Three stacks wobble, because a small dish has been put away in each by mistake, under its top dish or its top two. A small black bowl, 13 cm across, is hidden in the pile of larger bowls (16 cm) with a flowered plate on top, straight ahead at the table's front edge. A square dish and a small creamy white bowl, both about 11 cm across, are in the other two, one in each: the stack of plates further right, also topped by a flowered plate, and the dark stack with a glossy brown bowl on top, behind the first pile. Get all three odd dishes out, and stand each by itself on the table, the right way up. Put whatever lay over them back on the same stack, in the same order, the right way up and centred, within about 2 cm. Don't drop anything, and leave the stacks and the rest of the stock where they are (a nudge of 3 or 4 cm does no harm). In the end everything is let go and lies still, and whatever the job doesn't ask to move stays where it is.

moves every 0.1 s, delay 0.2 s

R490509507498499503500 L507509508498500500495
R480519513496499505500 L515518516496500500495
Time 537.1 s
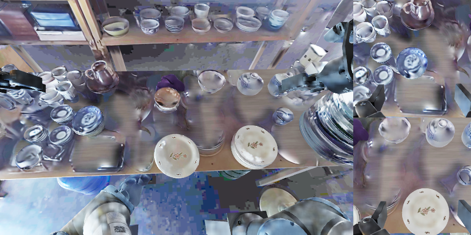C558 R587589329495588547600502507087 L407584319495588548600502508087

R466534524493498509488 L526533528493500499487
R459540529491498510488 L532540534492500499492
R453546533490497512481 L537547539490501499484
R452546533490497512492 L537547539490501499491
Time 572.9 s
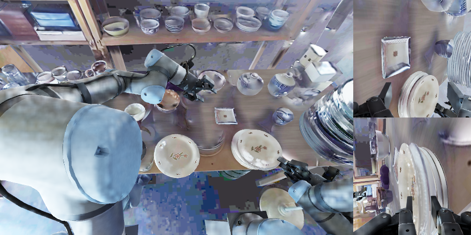C558 R617675304444535575522594473025 L544647369579561494561421501078

L500498501
L500498501
L500498501
L500498501
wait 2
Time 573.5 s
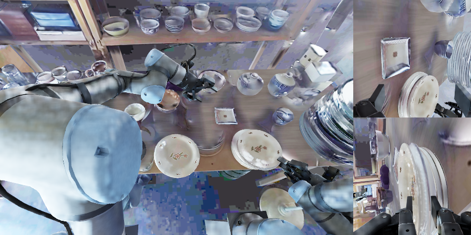C558 R617675304444535575522594473025 L544647369579561495561421501087

hold
hold
R501503498500500500511
R501507497500500500511
R507506489498499498508
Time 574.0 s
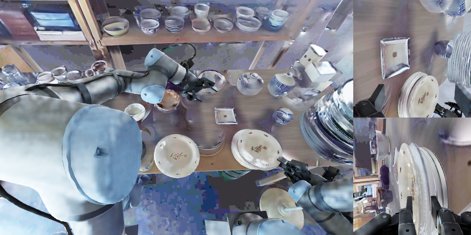C558 R617675304444535575522594473025 L544647369579561495561421501087

R513503483496498496500
R516501485492496491493
R514503492489494487494
R512505500484492482486
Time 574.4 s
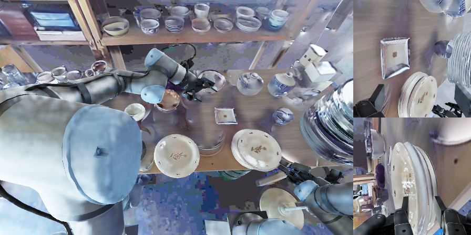C558 R620677300444539573525592470034 L544647369579561495561421501087

R512505504481490480491
R511505507480490479482
R512505507480490479491
R509505506481490479486
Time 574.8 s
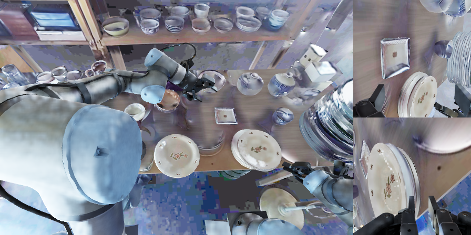C558 R625679300449564557547577457019 L544647369579561495561421501087

R507505506482490480494
R501504505484492483492
R497504504485493484500
R495503503487494486495
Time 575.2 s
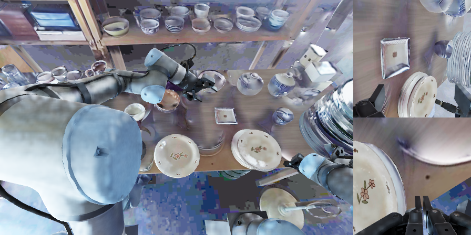C558 R628681302461585536568553449005 L544647369579561495561421501087

R495503503489494487500
R498502502494496493500
R499501501497498497500
hold
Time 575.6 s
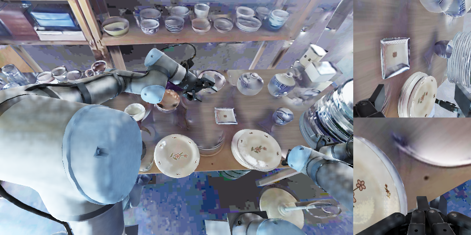C558 R626682303477596516581529448000 L544647369579561495561421501087

hold
hold
hold
R496500502
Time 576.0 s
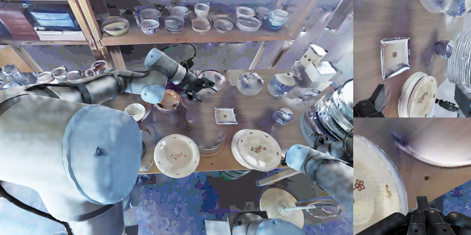C558 R626683303478596515581527448000 L544647369579561495561421501087

R493500505
R490500506
R491501506
R491501505
R491501506
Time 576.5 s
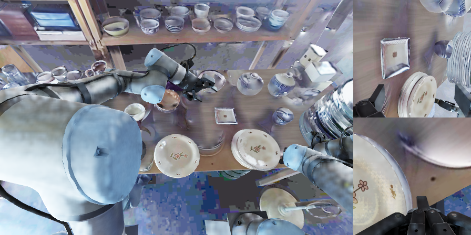C558 R624683304478596515581527449000 L544647369579561495561421501087

R490501505
R490501506
R494500503
R497500502
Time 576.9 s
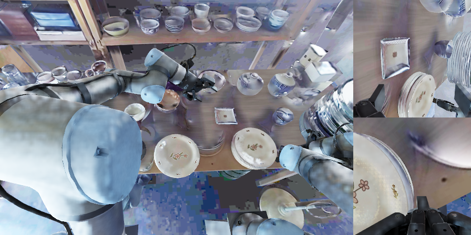C558 R621683306478596515581527449000 L544647369579561495561421501087

R509493494
R518486488
R519464487
R513448491
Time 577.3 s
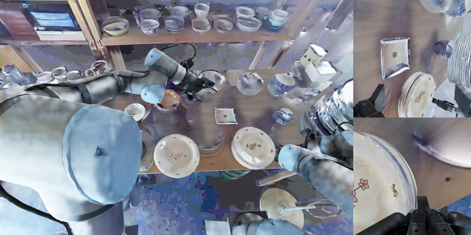C558 R621682306478596514582527449000 L544647369579561495561421501087

R507433496501500500540
R505432497501500500540
R502441498500500500540
R502453499500500500540
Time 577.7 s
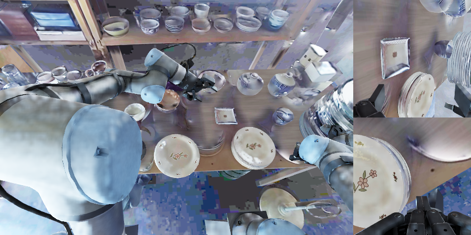C558 R626663303478596515581527449008 L544647369579561495561421501087

R501476499500500500540
R501490500500500500540
R500500499500500500538
R500500499500500500526
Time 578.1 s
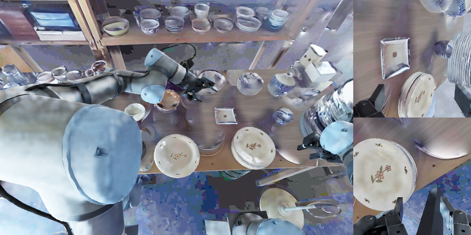C558 R626648303478596515582527449055 L544647369579561495561421501087

R500500500500500500514
hold
hold
hold
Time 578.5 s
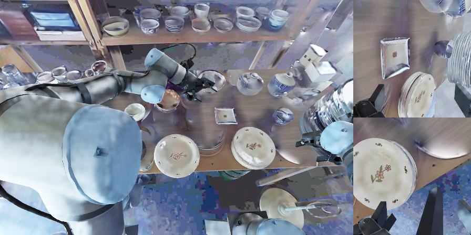C558 R626648303477596515582527449087 L544647369579561495561421501087

hold
hold
hold
hold
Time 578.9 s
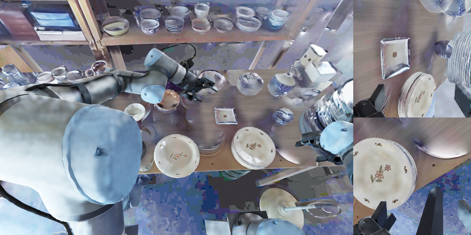C558 R626648303477596514582527449087 L544647369579561495561421501087

hold
hold
hold
hold
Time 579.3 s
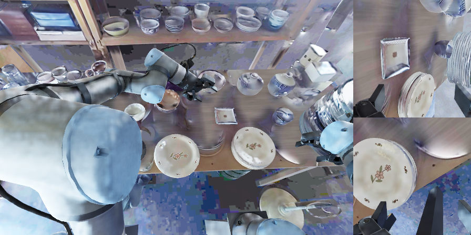C558 R626648303477596515582527449087 L544647369579561495561421501087

hold
hold
hold
hold
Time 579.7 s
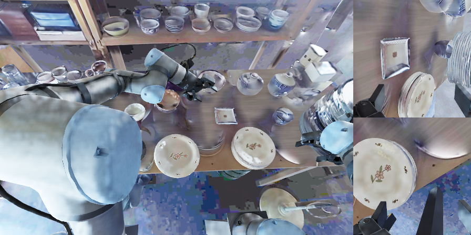C558 R626648303477596515582527449087 L544647369579561495561421501087

done
